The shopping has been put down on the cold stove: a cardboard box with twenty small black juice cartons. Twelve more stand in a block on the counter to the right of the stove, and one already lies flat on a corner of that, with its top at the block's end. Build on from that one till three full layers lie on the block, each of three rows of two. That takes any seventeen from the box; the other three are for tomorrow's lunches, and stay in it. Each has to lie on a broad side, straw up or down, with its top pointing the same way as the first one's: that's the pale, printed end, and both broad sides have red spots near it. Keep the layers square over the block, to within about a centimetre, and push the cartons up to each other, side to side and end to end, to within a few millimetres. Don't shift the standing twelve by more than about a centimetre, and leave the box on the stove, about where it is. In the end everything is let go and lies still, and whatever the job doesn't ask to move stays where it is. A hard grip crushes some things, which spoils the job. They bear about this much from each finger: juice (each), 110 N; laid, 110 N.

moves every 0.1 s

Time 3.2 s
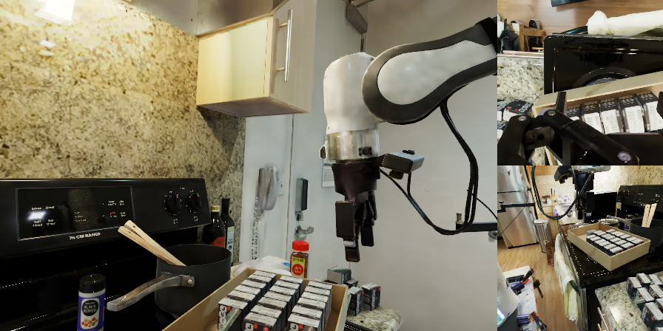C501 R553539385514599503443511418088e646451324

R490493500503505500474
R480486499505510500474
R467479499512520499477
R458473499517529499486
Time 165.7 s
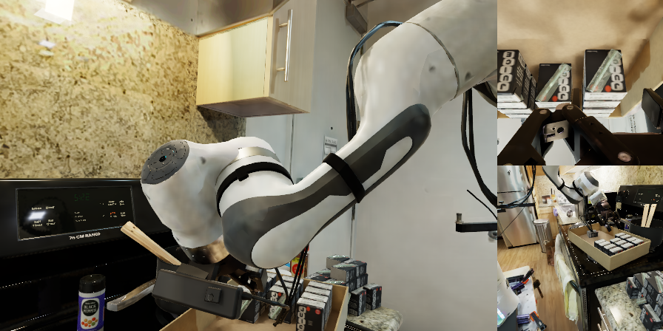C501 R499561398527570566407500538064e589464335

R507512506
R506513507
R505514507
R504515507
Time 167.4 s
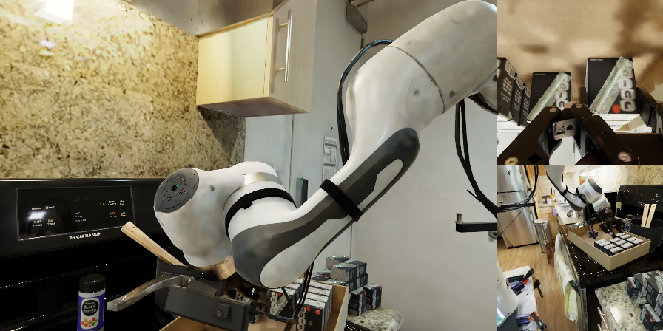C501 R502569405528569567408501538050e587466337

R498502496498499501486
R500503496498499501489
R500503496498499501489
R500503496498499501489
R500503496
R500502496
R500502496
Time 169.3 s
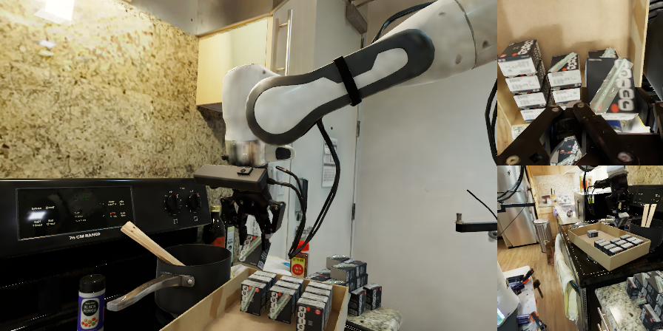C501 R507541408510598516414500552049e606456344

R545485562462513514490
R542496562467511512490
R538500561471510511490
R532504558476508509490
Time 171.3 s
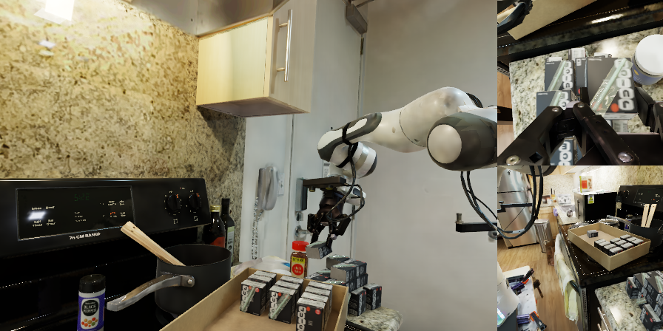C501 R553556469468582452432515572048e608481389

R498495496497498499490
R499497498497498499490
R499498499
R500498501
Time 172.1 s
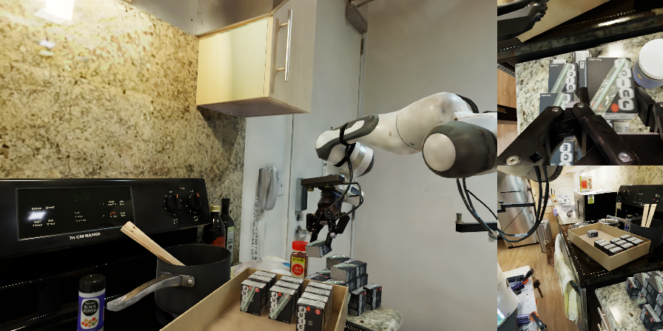C501 R553556469470581449430518570048e608484391

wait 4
R502508497
R504516496
R507523496
R509528498
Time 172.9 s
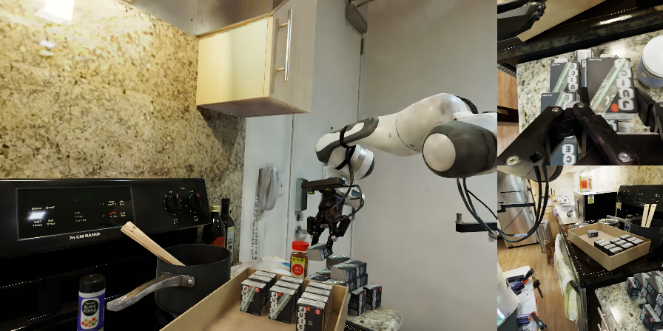C501 R554558468470580448431520570048e607484391

R512526500
R514523501
R514517503503499501490
R514512505503499501490
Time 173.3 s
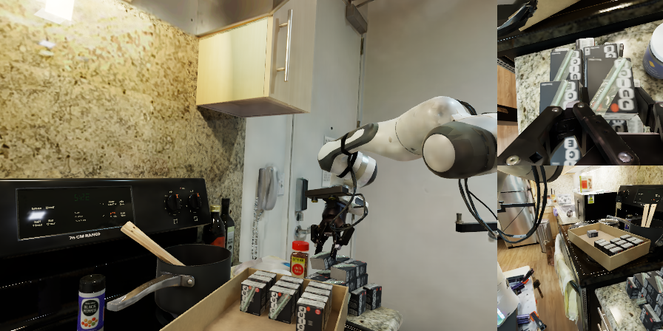C501 R557564468470580448432520570048e608484391

R511508505503499501490
R509505505503498501490
R507505504502498501490
R505505503502498501490
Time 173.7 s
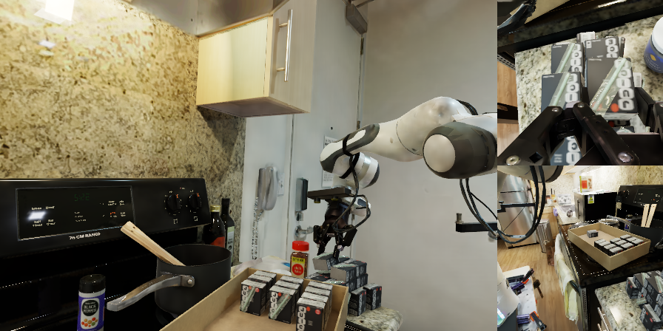C501 R559564469469580448432520571048e608484392

R504505503502498501490
R504505502502498501490
R503505502502498501490
R503505502502498501490
R503504502
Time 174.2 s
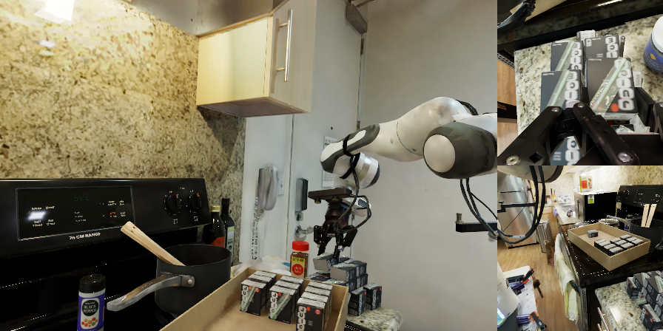C501 R559565470469580449431519570048e608484392

R503503501
R502502500
hold
hold
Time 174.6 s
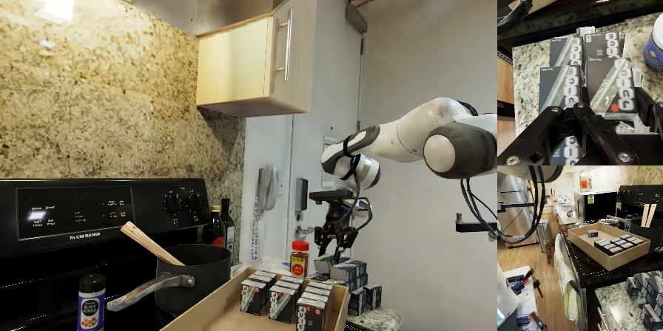C501 R560566470469580449431518570048e608484392

hold
hold
hold
R500498499
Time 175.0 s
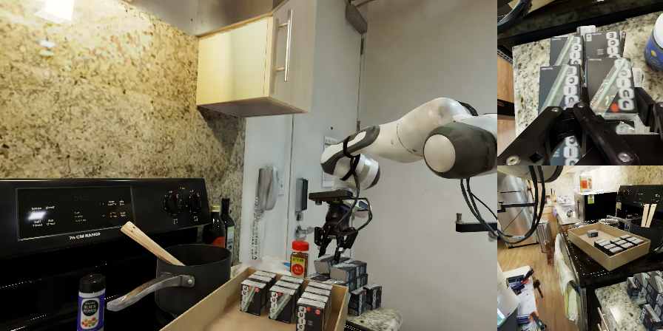C501 R560566470470581449431518570048e608484392

R500498499500500500516
R500498499500500500516
R500498499500500500515
R500499499500500500506
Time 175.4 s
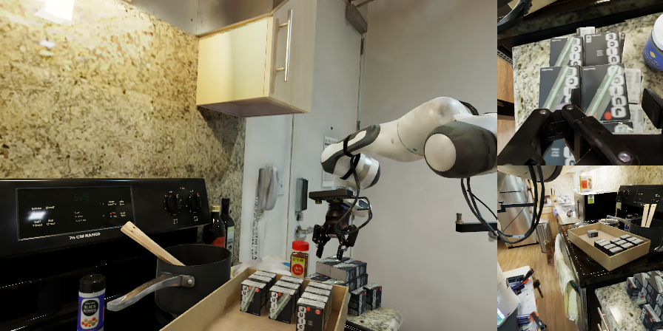C501 R560565470469581450431517570064e609484392

hold
R501502499
R501502499
hold
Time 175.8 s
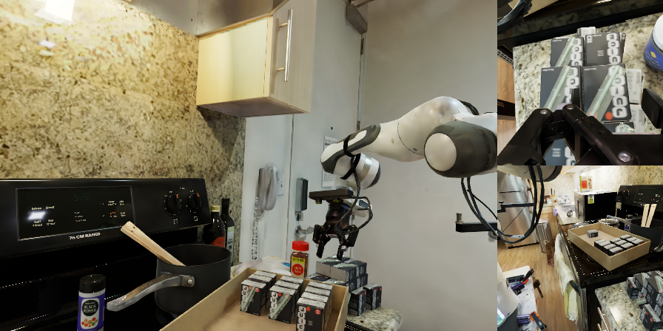C501 R560565470470581449431518570064e609484391

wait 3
R496501494
R493502488
R495501487
R499500488
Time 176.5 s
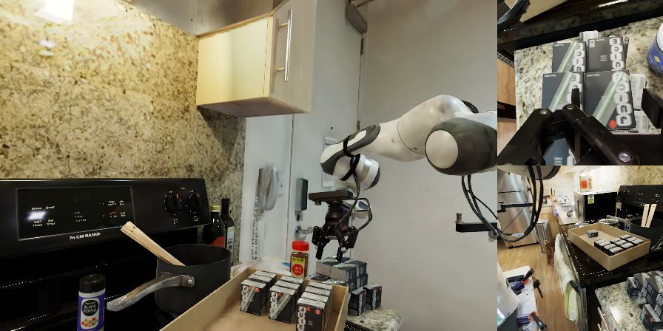C501 R559566468469580449430518569064e608483390

R502499490
R504499492
R503500495
R502500497
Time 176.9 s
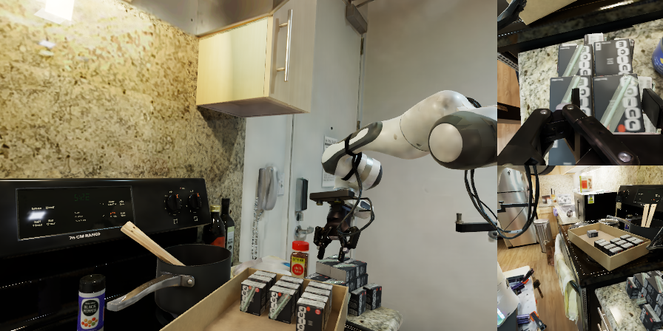C501 R560566466469580449431518570064e609480389

R501501498
R501501498
R501501498
R501500498
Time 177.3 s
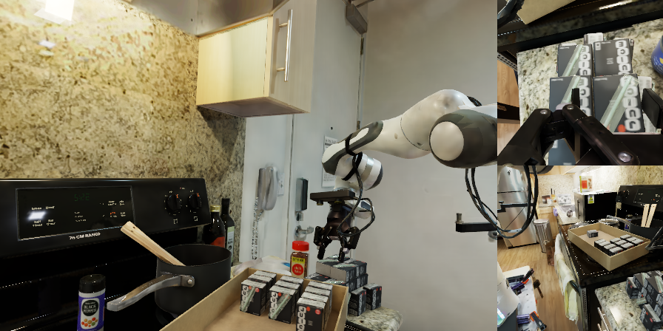C501 R560566466469580449431518570064e609480388

R501500498
hold
hold
hold
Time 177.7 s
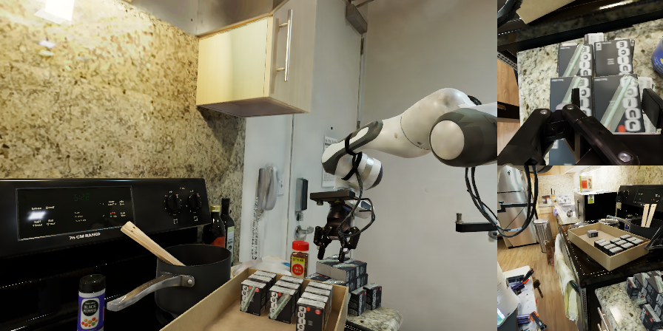C501 R560566465469581450431517570064e609479388

hold
hold
hold
R497498504499500500511
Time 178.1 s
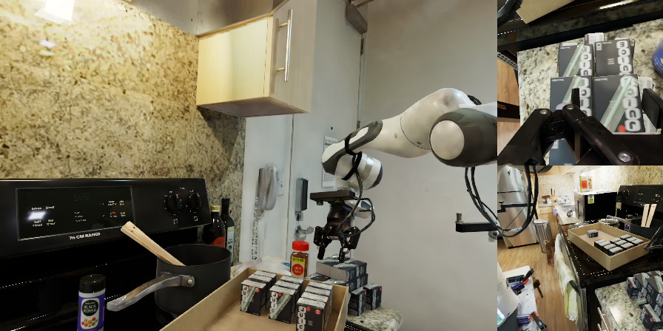C501 R560566465470581450431517570065e609479388

R494497508500500500511
R495492512500500500508
R495488516
R501488522502500498500
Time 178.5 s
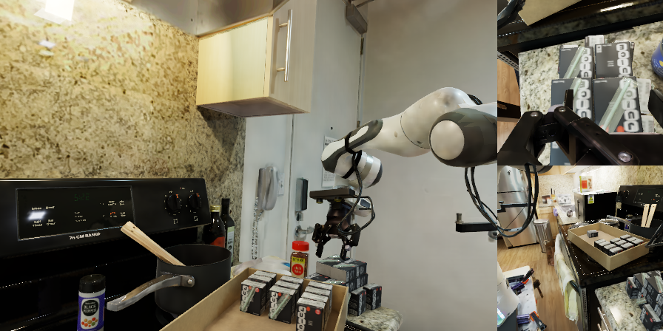C501 R560564466470581450430517569075e609479388

R506491527503500496500
R513496529504499494500
R516500529504499493500
R516504528505499492500
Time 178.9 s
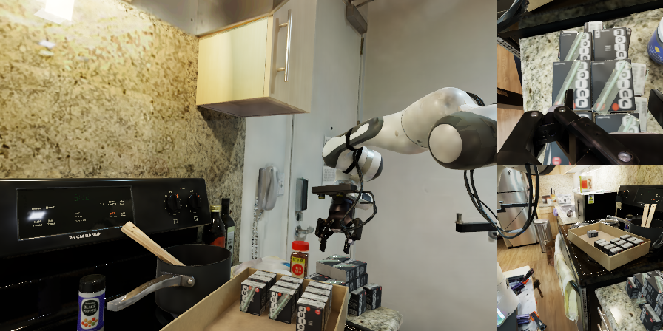C501 R564562471474584453430517569075e609480389

R516506526505499492500
R513509523505499493500
R510511521506498494500
R506513518505499496500
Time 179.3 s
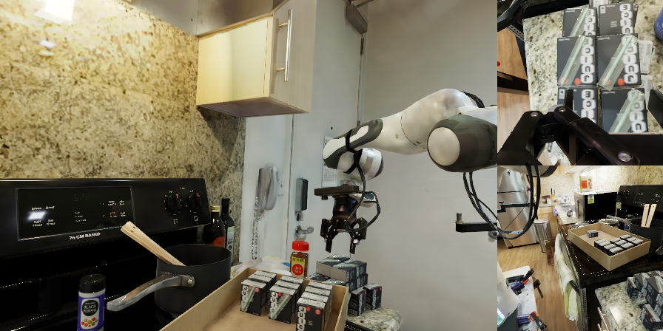C501 R569563474480588456430519569075e609481389

R503514515504499497500
R501514511503499499500
R500514509
R499511509
